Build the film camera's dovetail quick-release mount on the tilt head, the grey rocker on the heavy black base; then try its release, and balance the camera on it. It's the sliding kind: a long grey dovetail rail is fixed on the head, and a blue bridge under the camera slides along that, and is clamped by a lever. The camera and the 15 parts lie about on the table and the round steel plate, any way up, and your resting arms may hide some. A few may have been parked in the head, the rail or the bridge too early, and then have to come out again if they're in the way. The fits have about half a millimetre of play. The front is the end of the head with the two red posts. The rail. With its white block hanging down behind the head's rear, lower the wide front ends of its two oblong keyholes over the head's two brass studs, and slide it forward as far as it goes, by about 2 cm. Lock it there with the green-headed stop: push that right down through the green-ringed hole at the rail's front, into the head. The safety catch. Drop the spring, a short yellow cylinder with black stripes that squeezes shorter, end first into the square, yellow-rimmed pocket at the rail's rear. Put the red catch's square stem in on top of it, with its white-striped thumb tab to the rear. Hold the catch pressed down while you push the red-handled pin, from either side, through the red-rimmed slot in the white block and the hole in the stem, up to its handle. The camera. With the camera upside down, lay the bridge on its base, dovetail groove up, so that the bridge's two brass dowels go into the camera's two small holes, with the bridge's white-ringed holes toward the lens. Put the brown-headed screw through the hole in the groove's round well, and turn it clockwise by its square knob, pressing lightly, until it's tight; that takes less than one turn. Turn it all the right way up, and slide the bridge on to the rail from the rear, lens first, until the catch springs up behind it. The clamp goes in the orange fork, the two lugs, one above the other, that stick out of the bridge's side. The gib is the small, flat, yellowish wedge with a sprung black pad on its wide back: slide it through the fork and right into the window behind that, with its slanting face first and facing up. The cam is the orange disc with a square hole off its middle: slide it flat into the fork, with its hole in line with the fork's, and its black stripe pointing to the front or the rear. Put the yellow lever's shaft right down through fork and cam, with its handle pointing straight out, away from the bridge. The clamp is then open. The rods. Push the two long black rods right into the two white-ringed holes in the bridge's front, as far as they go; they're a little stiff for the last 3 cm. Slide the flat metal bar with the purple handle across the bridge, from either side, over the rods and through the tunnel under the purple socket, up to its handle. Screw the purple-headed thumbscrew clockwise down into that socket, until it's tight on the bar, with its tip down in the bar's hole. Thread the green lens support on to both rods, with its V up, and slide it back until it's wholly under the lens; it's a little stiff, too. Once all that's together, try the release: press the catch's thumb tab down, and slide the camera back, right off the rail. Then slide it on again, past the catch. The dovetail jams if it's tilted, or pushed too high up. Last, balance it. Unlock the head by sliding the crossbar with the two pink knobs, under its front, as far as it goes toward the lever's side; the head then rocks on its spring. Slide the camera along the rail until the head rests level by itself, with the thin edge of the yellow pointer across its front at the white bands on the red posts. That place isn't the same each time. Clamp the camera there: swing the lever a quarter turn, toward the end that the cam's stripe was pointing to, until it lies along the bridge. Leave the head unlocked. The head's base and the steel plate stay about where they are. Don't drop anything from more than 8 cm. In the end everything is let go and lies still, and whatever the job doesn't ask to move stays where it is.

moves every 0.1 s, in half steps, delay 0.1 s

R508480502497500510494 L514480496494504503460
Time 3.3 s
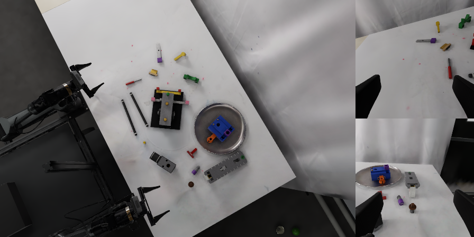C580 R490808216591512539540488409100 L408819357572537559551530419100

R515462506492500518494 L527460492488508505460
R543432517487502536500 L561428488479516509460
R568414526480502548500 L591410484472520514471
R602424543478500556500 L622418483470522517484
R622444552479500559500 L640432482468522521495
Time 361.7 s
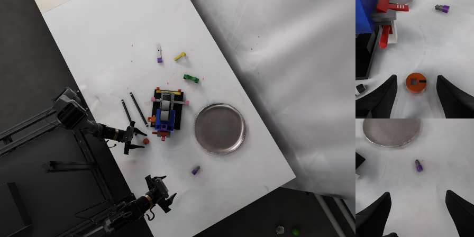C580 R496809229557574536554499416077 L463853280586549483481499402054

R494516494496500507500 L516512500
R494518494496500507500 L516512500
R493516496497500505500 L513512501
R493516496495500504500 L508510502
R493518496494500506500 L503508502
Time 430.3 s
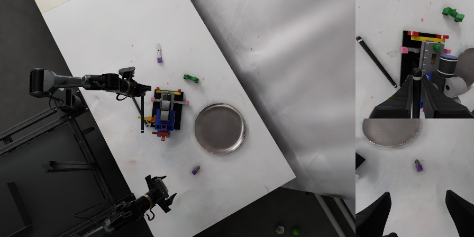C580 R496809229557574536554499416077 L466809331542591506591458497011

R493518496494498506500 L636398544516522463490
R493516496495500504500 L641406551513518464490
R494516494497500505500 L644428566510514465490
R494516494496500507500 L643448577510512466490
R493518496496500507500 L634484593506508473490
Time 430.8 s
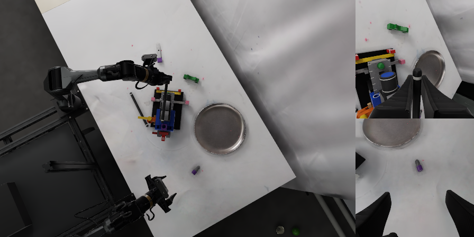C580 R495809229557574536554499416077 L495793341562578506578440481011

R493516496496500507500 L624512603504506477490
R494516494497500505500 L595552605498500487490
R494516494497500505500 L572578602495498493490
R494516494495500504500 L530604581489496503490
R493518496494500506500 L502618563487496511490
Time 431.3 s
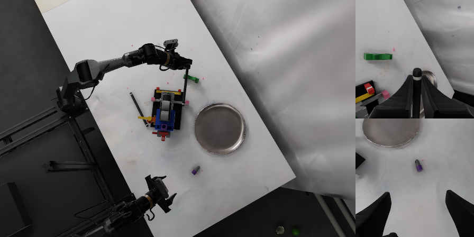C580 R496809229557574536554499416077 L515807362566575504574435482011

R493518496496500507500 L467614527485496519490
R494518494496500507500 L440610501484496525490
R494516494495500504500 L435580482487498523490
R494516494495500504500 L440550476492500518490
R494516494497500505500 L468508487497500505490
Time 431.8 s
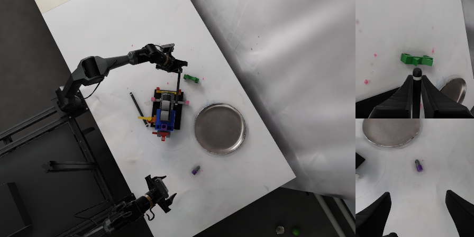C580 R496809229557574536554499416077 L505834364550586495586449492011

R494518494496500507500 L491484495
R493518496496498507500 L504474500504500493490
R493518496496498507500 L508474502504500493490
R493516496495500504500 L508474502503502495490
R494516494495500504500 L507476504503502495490
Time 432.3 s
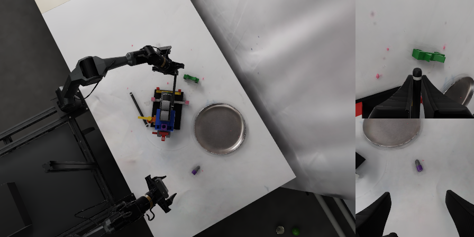C580 R495809229557574536554499416077 L501836363548588494587452493011

R494516494497500505500 L506476501503502495490
R494518494496500507500 L506478501503502495490
R493518496496500507500 L506476501503500495490
R493518496496500507500 L506476501503500495490
R494516494497500505500 L506478501503500495490
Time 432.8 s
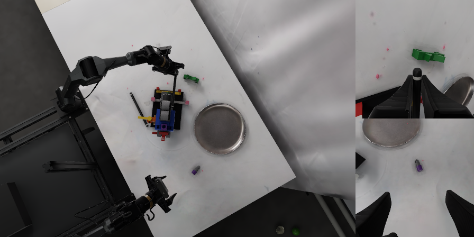C580 R496809229557574536554499416077 L501836363548588494587452492011

R494516494495500504500 L505478503503500495490
R493516496496500507500 L505476503503500495490
R493518496496500507500 L506476501503500495490
R494516494497500505500 L506478501503500495490
R494516494497500505500 L506478501503500495490
R493516496496500507500 L505478503503500495490
R493518496494500506500 L505478503503500495490
R493518496496500507500 L506476501503500495490
R494516494497500505500 L506476501503500495490
R494516494495500504500 L506478501503500495490
R494516494495500504500 L505478503503500495490
R494518494496500507500 L505478503503500495490
R494518494496500507500 L506476501503500495490
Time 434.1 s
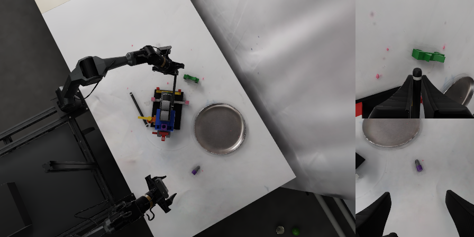C580 R496809229557574536553499415077 L501836363548588494587452492011

R493518496496498507500 L506478501503500495490
R493516496495498504500 L506478501503500495490
R493516496495498504500 L505476503503500495490
R494516494497500505500 L505478503503500495490
R494518494496500507500 L506478501503500495490
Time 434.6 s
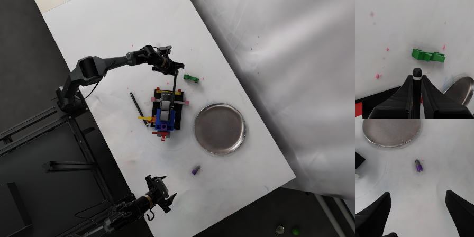C580 R496809229557574536554499416077 L501836363548588494587452492011

R493518496496500507500 L506476501503500495490
R493518496494500506500 L506476501503500495490
R493516496497500505500 L505478503503500495490
R494516494497500505500 L505478503503500495490
R494516494494500506500 L506476501503500495490
R494518494494500506500 L506478501503500495490
R494516494496500507500 L506478501503500495490
R494516494497500505500 L505476503503500495490
R493516496497500505500 L505476503503500495490
R493516496495500504500 L506478501503500495490
R494518494496500507500 L506476501503500495490
R494518494496500507500 L506476501503500495490
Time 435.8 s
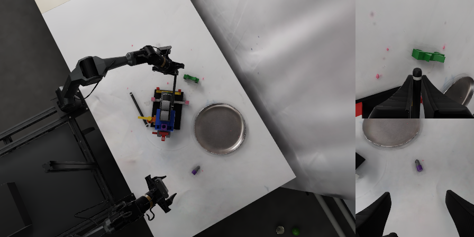C580 R495809229557574536554499416077 L501836363548588494587452492011

R493516496496498507500 L506478501503500495490
R493516496495498504500 L505478503503500495490
R493516496495500504500 L505478503503500495490
R494516494496500507500 L506476501503500495490
R494518494496500507500 L506478501503500495490
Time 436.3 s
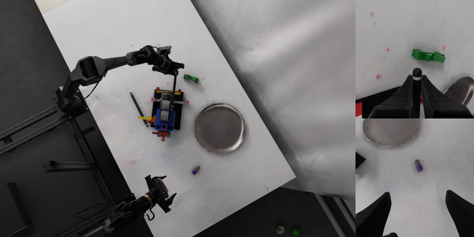C580 R495809229557574536554499416077 L501836363548588494587452492011

R493516496496500507500 L506478501503500495490
R493516496497500505500 L506478501503500495490
R494516494497500505500 L505476503503500495490
R494516494497500505500 L505476503503500495490
R493518496494500506500 L505480503
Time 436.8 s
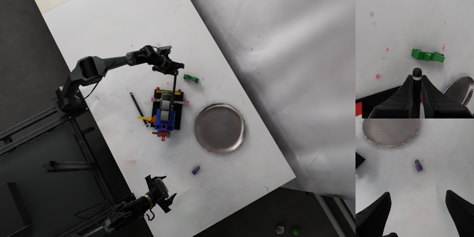C580 R496809229557574536554499416077 L501836363548587494587452492011

R493518496494500506500 L506484501
R494516494496500507500 L506484501
R494516494497500505500 L505484503
R493516496497498505500 L505486503
R493516496497500505500 L505486503
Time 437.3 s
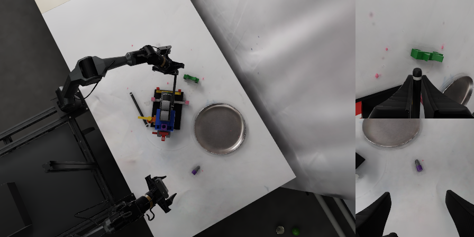C580 R496809229557574536554499416077 L501835363548587494587451492011

R494518494494500506500 L505486503
R502510517498496512500 L505486503
R513500539499492518500 L505486503
R530490581504484525500 L506486501
R540484614509478533500 L506486501
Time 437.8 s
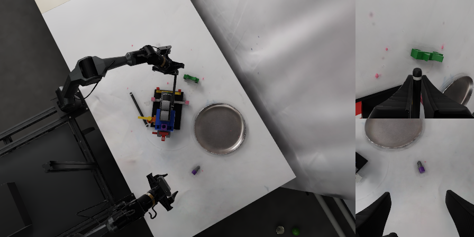C580 R498808233553576537555502417077 L501835363548587494587451492011

R548492636512474536500 L503488502
R548500648513472539500 L503488502
R547514654514470537500 L503490502
R544524655516470537500 L503492502
R540538655517470535500 L503492502
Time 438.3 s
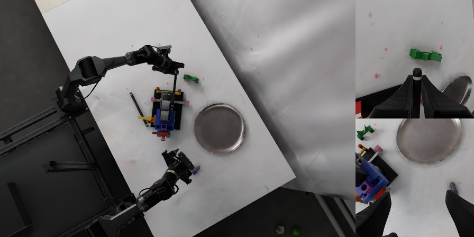C580 R511805262529580552565524428077 L502834363549587494587451492011

R537546656518470533500 L503492502
R531556650519470531500 L503492502
R525562644522470530500 L503492502
R514560620519474527500 L503494502
R505554599517478523500 L502496501
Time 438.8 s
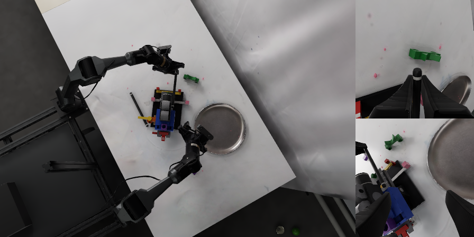C580 R522814294503574567569547445077 L502834363549587495586450492011

R495536559510484515500
R487520527504490509500
R484510507502492505500
R487506502500494504500
R487506502500494504500
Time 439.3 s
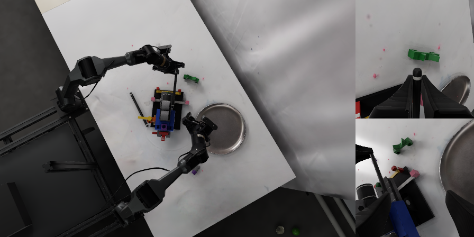C580 R524820303495570571569554451077 L502833363550587495586450491011

R487506502500494504500
R487510499499494506500
R487510499499494506500
R487512499499494506500
R487512499499496506500
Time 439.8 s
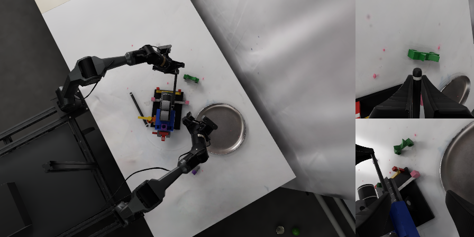C580 R524819304495570571569554452077 L502833363550587495586450491011

R487510499499496506500
R487510499499496506500
R485510498499494506500
R485512498499494506500
R487510499499496506500
R487510499499496506500
R487510499499496506500
R485510498499494506500
R485512498499494506500
R487512499499496506500
R487510499499496506500
R487512499499496506500
R485512498499494506500
R485512498499494506500
R485512498499494506500
R487512499499496506522 L500504500500500496490
R487512499499496506522 L501506498499500493490
R488510498498496503512 L501508494500500488490
R488512498498496503500 L501510489499502486490
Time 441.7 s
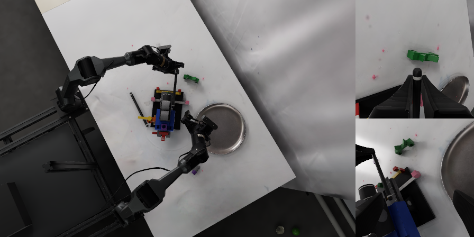C580 R523819304495570572569554452098 L502834363552585496585448491011

R489512499498496503500 L500510491498502483490
R488512498497496505500 L500510491500500484490
R488510498497496505500 L500506496499500490490
R489510499498496503500
R489510499
